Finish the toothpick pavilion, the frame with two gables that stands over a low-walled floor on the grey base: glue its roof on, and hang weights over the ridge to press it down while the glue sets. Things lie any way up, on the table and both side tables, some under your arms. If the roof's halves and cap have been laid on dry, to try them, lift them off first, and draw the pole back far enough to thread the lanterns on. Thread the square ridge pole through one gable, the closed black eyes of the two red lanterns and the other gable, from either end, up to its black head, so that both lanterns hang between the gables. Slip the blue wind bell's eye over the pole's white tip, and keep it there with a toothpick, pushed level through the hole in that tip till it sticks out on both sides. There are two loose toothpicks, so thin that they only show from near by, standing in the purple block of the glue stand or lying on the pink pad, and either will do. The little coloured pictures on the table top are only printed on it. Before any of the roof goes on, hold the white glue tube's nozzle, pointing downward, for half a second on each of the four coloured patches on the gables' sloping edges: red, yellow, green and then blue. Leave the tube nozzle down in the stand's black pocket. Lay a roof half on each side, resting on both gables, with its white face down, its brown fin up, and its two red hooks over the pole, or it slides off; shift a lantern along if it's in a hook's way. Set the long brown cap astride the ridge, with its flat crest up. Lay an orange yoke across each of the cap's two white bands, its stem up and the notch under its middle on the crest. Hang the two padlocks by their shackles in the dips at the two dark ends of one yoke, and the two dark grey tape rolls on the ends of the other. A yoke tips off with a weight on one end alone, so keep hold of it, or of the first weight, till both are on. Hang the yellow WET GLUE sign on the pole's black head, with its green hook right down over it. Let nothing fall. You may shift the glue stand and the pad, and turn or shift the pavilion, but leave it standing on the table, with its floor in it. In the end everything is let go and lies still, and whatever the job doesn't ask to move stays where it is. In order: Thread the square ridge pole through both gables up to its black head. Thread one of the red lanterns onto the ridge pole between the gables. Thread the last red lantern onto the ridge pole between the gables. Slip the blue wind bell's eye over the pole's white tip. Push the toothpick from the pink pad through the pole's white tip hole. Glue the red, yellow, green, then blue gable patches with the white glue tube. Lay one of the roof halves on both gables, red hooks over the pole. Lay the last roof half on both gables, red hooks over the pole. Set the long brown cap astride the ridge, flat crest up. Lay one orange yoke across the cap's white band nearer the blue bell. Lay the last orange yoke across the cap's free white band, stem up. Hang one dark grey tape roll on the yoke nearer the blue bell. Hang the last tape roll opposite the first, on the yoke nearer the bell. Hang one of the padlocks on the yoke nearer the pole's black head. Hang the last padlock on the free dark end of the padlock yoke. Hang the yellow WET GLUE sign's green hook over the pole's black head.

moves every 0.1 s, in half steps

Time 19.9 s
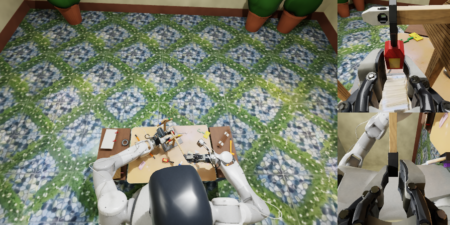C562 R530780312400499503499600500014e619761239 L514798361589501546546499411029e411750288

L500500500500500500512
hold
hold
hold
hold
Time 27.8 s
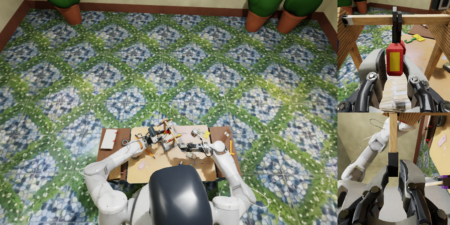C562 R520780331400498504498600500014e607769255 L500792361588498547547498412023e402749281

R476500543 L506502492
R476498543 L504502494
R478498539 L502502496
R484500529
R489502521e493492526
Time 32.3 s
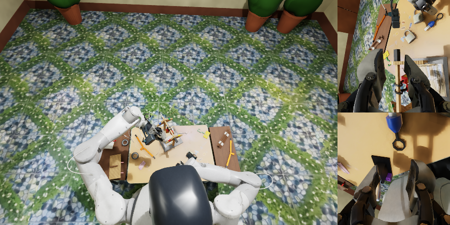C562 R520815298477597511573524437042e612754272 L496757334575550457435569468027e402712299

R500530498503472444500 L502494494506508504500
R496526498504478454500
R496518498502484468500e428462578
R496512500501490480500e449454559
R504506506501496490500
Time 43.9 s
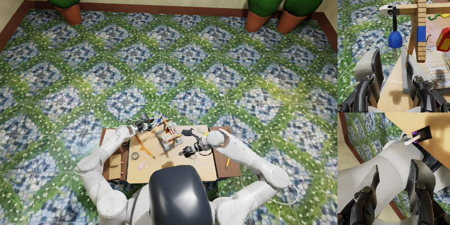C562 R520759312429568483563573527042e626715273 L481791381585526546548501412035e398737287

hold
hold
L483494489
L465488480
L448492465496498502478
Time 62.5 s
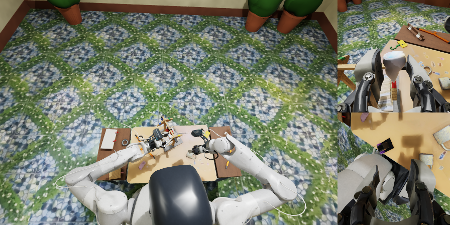C562 R538770320442581507578553533042e631716261 L507763343589512545545501411034e387738272

L500510500
L500510498
L500510498
L500510498
L500500500
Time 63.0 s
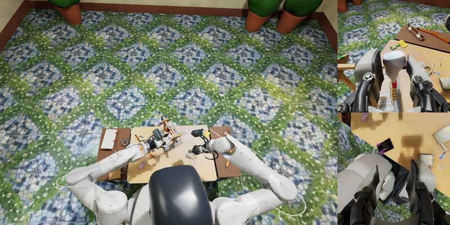C562 R538770320442581507578553533042e631716261 L507764343589511545545501411034e387738272

hold
hold
hold
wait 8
L502482502
L504464502
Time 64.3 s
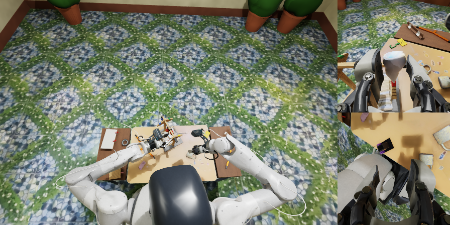C562 R538770320442581507578553533042e631716261 L507763343588513545545500411034e387738273

L527436515504502498490
L549420525506502498490
L564442533
L566472532
L556522531
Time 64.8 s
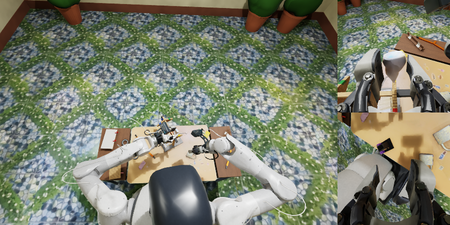C562 R538770320442581507578553533042e631716261 L520753349589512544544502410034e394740281

L547550525500500500490
L527554515
L510538505e518526495
L502516502e508518492
hold
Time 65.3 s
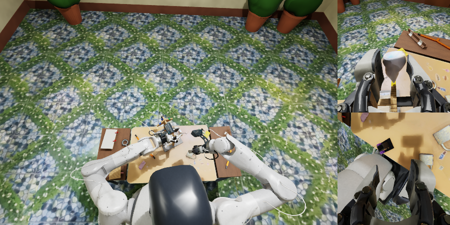C562 R538770320442581507578553533042e631716261 L524763352589513544544501410034e401746283

L500494502
hold
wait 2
L500504500
L500510500
L500514500
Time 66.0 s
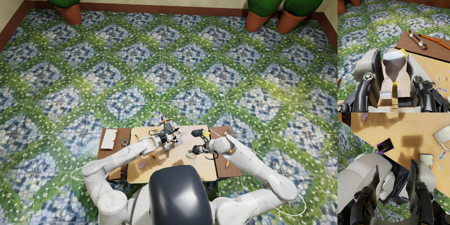C562 R538770320442581507578553533042e631716261 L524763352589512544545501410034e401746283

L500512500
L502512498
L502512498
L500514498
L500500500
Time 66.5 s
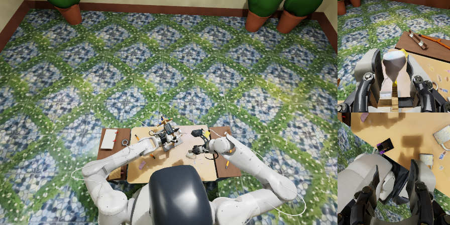C562 R538770320442581507578553533042e631716261 L524764352589511544544502410034e401747283

L500500500500500500490
hold
hold
hold
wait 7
L498486504
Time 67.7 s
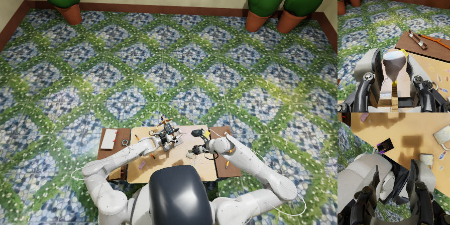C562 R538770320442581507578553533042e631716261 L524764352589511544544501410034e401746283

L494470508
L473468550
L453470589
L433478624500496502490
L429478632
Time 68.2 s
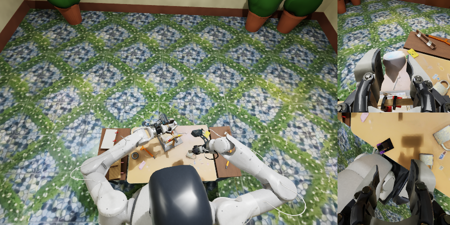C562 R538770320442581507578553533042e631716261 L515760368589513543543500410034e401742287

L440484615e526490529
L451494595e529498524
L473512552
L487522527
L500514506
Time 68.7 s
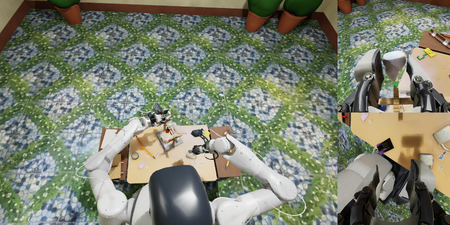C562 R538770320442581507578553533042e631716261 L507761384589512544545501411034e406741291

L502506500
hold
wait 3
L502502498
L504510496498500498490
L502508498
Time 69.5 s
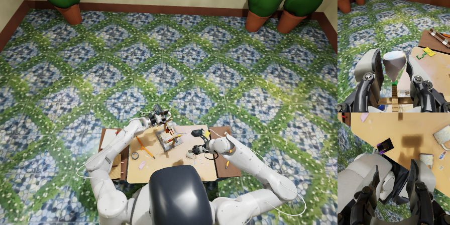C562 R538770320442581507578553533042e631716261 L507763384589512544544501410034e407742291

L502508498
L500508500
L502510500
L500510500
L500512498
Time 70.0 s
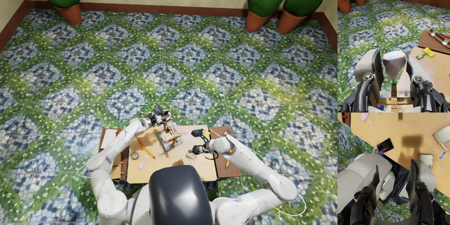C562 R538770320442581507578553533042e631716261 L507764384589511544545500410034e407743291

L500500500
hold
hold
hold
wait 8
L498482498
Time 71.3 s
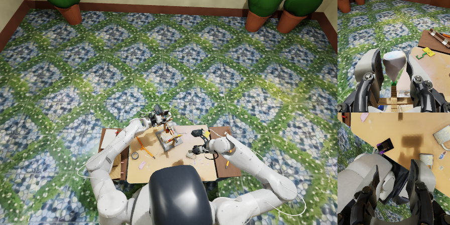C562 R538770320442581507578553533042e631716261 L507764383589512544545500410034e406742291

L496464496502500498490
L473440485
L455422476
L440448471
L440480465
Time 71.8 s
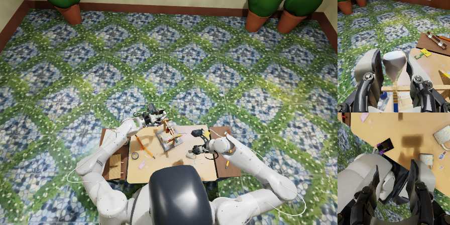C562 R538770320442581507578553533042e631716261 L497753379589512545545500411034e397738286

L448528467
L457552474
L477552485
L492540494
L502516500e508516496
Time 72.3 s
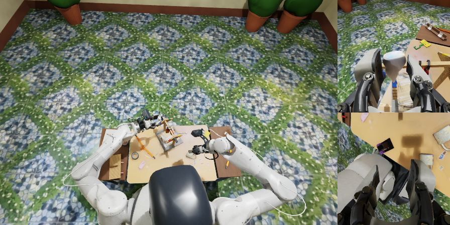C562 R538770320442581507578553533042e631716261 L490763374589512544545500410034e393739280

L504504500e506512496
L502496502
L502494502
L502496500
L502496500
L502496502
L502494502
L502494502
L502494502
L502494502
L502494502
L502494502
L502496500
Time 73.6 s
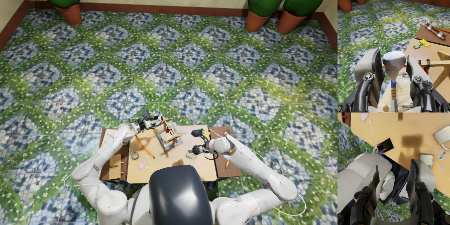C562 R538770320442581507578553533042e631716261 L490763374589511544545500410034e393740280

hold
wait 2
L502502502
L502508502500498502490
L500512502
L500512498
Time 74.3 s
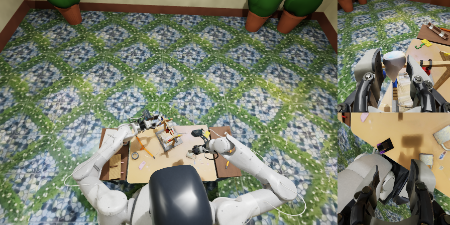C562 R538770320442581507578553533042e631716261 L490764375588512545546501411034e394740280

L502510498
L500512498
L500512498
L500514498
L500500500
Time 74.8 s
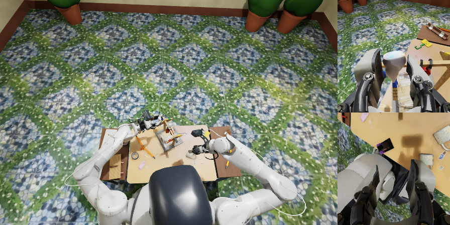C562 R538770320442581507578553533042e631716261 L490764375589511545545501411034e394741280

L500500500500500500490
hold
hold
hold
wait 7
L500486496
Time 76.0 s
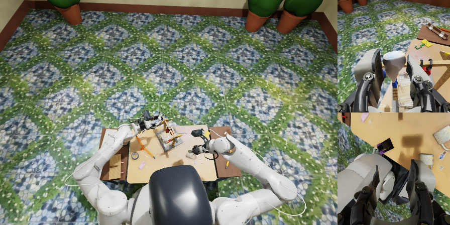C562 R538770320442581507578553533042e631716261 L490764375589511545545501411034e394741280

L502472492500504500490
L509476451500524500490
L513486415502542500490
L514508389502548500490
L515520377500550500490
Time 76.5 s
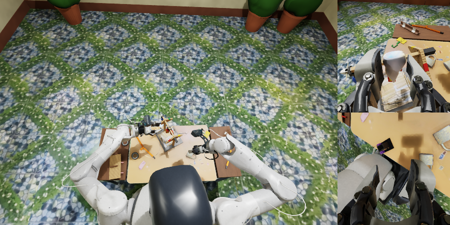C562 R538770320442581507578553533042e631716261 L493763356598511517517502401034e391739279

L513538373500546502490
L511550377500538500490
L509560377498532500490
L508564379498530500490e493502486
L508566381498528500490e494498492
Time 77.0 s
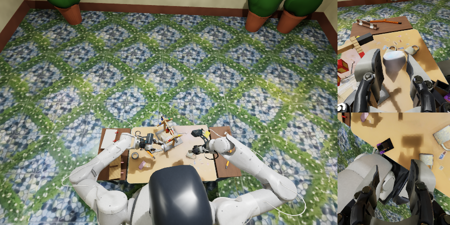C562 R538770320442581507578553533042e631716261 L496775327599511488487502401034e390740275

L506570382498528502490
L506570382498528500490
L508570383498526498490
L508564395498522498490
L505558406498520500490e508504508
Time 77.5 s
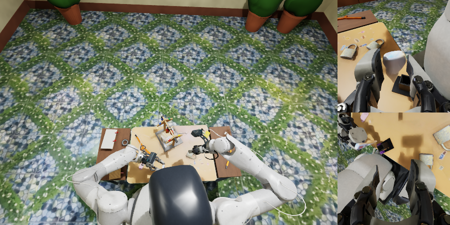C562 R538770320442581507578553533042e631716261 L497793298593512465464503407034e391744272

L505540436498514500490e507496516
L502526458500510502490
L501510484
L502500496
L502496500
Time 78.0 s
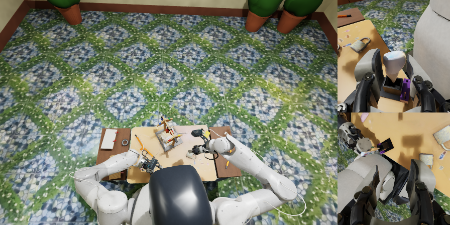C562 R538770320442581507578553533042e631716261 L497799289590513458458502409034e392744274

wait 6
L500510502
L500522502
L500532502
L500536500
L500536500
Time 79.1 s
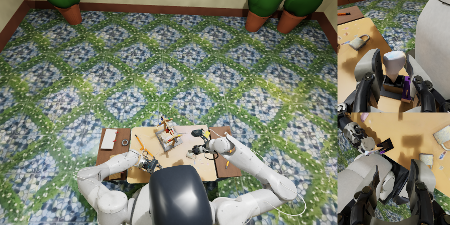C562 R538770320442581507578553533042e631716261 L498805289590512458458503409034e395747275

L498536500e517506517
L498534500e517504517
L498530500
L500518500
L500508500
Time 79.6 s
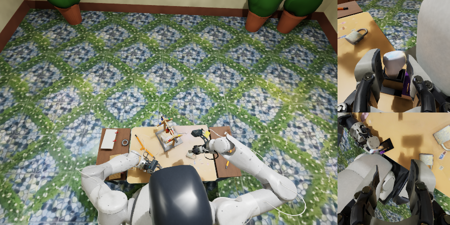C562 R538770320442581507578553533042e631716261 L498810289590512458458502409034e398748277

L498504500
L498504500
L498504498
L498504498
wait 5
R484498503503502514540 L500502500500500500517
R466496504506504528540 L500502500500500500517
R446496501506508546540 L480500509500500500513
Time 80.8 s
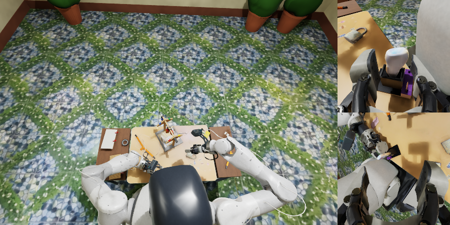C562 R532768321430571512570563534080e632718259 L497811289590512458457502410047e397748277

R428494498507508558538 L463492518
R424500494505508562527 L442492533498494502540
R424502494505508562513 L434490538496488504540
R424502494503508562500 L414490547493470514540
R424504496503506562500 L399488556487454521532
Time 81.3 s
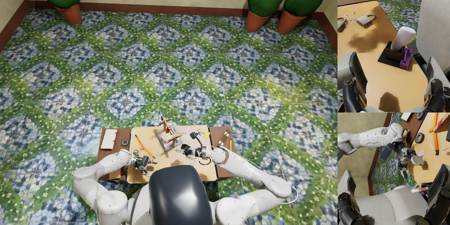C562 R512764322405520522527588538112e630726261 L480810298594517471472495404096e389741273

R430506498503506558500 L391488554485446523520
R436508497503506552500e459576548 L393488552485446523509
R456508496502504536500e466564530 L395486550485446523500
R472506500499504522500 L395488552487446525500
R488504503501502510500 L395492550487448525500
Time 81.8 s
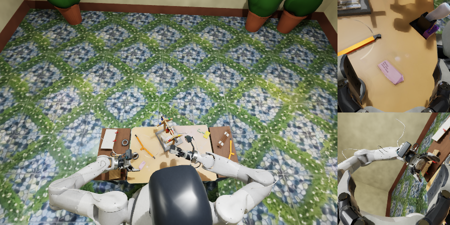C562 R501764322404487526498591541112e623738270 L455809310593536512519482404111e376725258

R496504500 L395494550485448523500
L395498550485446523500
L395500550485448525500
L397504550485448525500
L397506554487448523500
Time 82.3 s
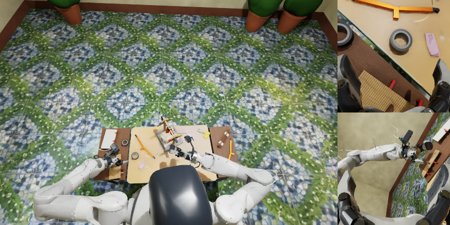C562 R500764322405485526497591541112e623739271 L423812324564561547570480432111e372710249

L397510554487448523500
L395512554487446525500
L397512556487448525500
L399512556487448523500
L409510555491452521500
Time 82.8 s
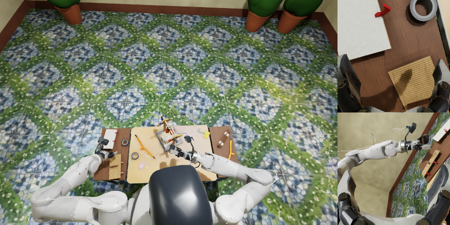C562 R500764322405485526497591541112e622739271 L397817335524578558595491471111e371708248

L420510548491458519500
L448504537495472510500
L470498530498482506500
L487498517500492502500
L501494512
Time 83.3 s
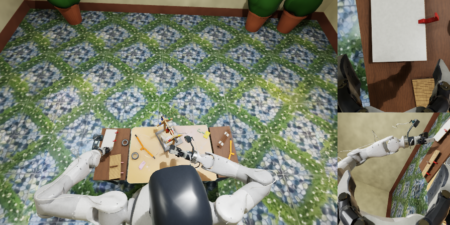C562 R500764322405485526497591541112e622739271 L384819341503582557600501494111e372711251

L502494508
L502494508
L502494508
L502494508
L504494508
L502496506
L502498502
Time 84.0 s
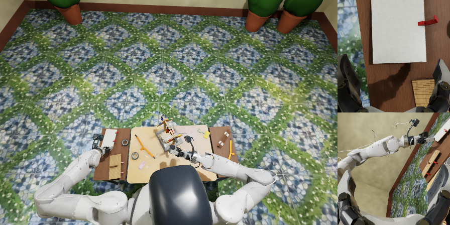C562 R500764322405485526497591541112e622739271 L384819342503582557600500494111e372712251

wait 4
L507508512500498500500
L511520519498496500500
L511530527
L508534530
L501528524
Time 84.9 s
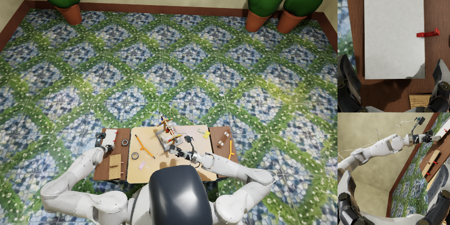C562 R500764322405485526497591541112e622739271 L387825347502582557600500496111e373717255

L501522516
L496512508498500502462
L500504502498500500462
L500500500500500500473
L498502500500500500485
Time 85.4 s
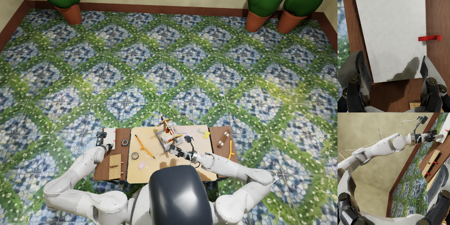C562 R500764322405485526497591541112e622739271 L387827349502583556600500496076e374720257

hold
hold
hold
hold
hold
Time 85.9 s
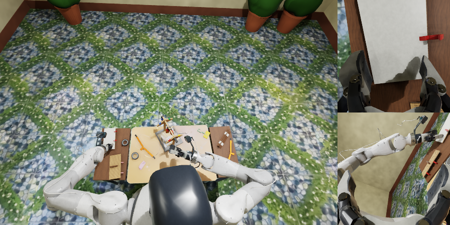C562 R500764322405485526497591541112e622739271 L386827349502583556600500496073e374720258

hold
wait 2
L502496496490496501540
L504490492482492501540
L510480497478490499528
L512478497476488497510
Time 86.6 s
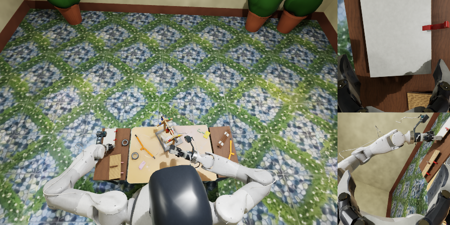C562 R500764322405485526497591541112e622739271 L386826346499590543600500503112e375719259

L510480501480490499500
L508484502484492499500
L504490502492496498500
L498492506
L498496504
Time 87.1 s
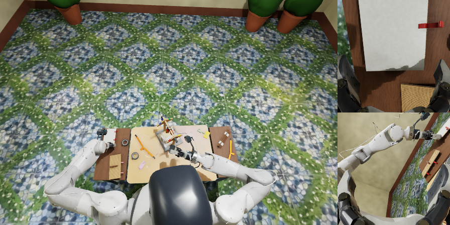C562 R500764322405485526497591541112e622739271 L388824346498594534600500507113e375719261

L498498502
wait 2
L499506510
L499514516
L499520520
L499522522
L497520520
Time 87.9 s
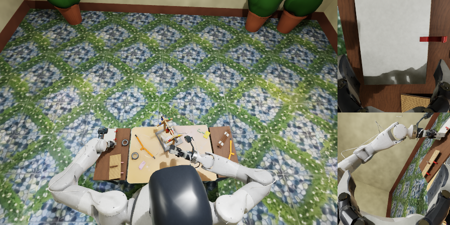C562 R500764322405485526497591541112e622739271 L388828350498594534600500507113e377723264

L499518518
L497510510
L498504504
hold
hold
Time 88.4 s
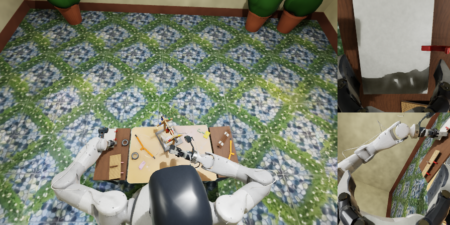C562 R500764322405485526497591541112e622739271 L387830351498594534600500507113e378725266

hold
L500500500500500500460
L500500500500500500460
L500500500500500500471
L500500500500500500472
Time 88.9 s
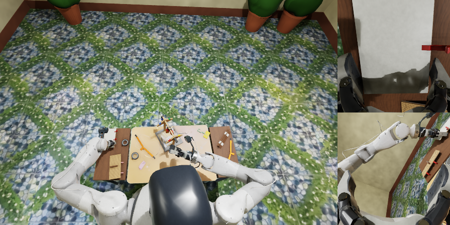C562 R500764322405485526497591541112e622739271 L387830351498594534600500507101e378724266

L500500500500500500472
L500500500500500500472
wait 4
L500482500
L500464500
L500456502
L500458504
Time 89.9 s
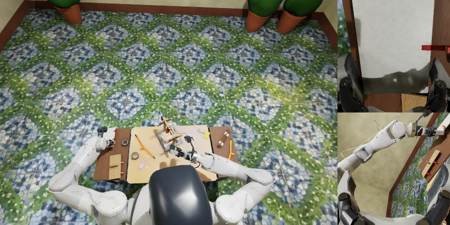C562 R500764322405485526497591541112e622739271 L387824351498594533600500507101e377722265

L502474504
L500488504
hold
hold
hold
R506478504497496512460 L522480499501500488490
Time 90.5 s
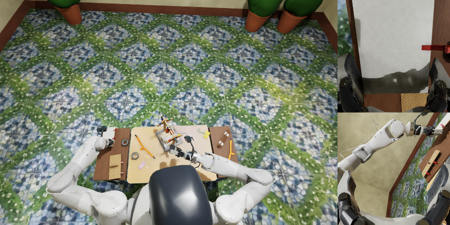C562 R501763322405484525495591540106e622739272 L388821351499594534600498507101e376720264

R513456509493490526460 L544462496501500474490
R524434539492484540460 L570436492500500454490
R532420566489480551460 L590420491499500442490
R532424604492482546460e443536551 L594410493501500438490
R525438623496486538474e429554550 L598412491499502438490
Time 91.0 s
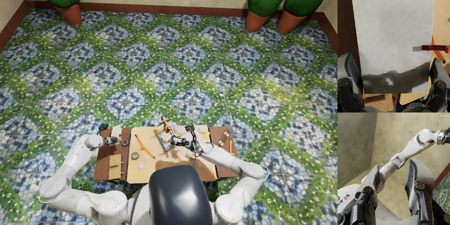C562 R507746337414450513455585527035e613743280 L410803349543584533588452507101e374715259

R525448627496490534490 L594414489499502438490
R522456619496492528500 L596412489499502438490
R515472585497496518500e431544524 L593414487499500438490
R511482555499498510500e448538509 L597416487499502438490
R509494528496500506500 L597418485499502438490
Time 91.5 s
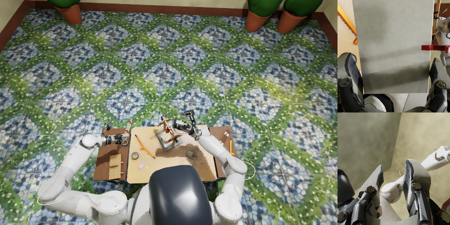C562 R510737358424436510439576521029e597753288 L435779347583546532547412507101e374715257

R507496512 L599416485499502438490
L601418483497502438490
L601416485497504436490e510546507
Re494516492 L603416482499504436490e515556509
Re491518490 L601414485498502434490
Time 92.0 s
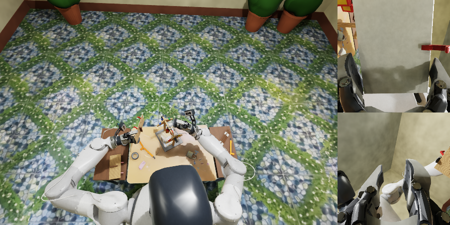C562 R511737358424436510439576521029e596755287 L461756344595494531491401508101e376725260

L601414485497502436490
L601414485499502436490
L601410483498502434490
L601412483496504434490
L593418485499504440490
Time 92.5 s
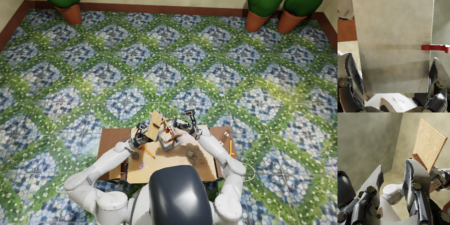C562 R511737359424435511438576521029e596756287 L483736341579448531443419510101e385741266

Re492514494 L583424487499502444490e587598519
Re490516493 L556448491498500460490e572576506
L532468496499500474490
L512486501499500490490
L506496500
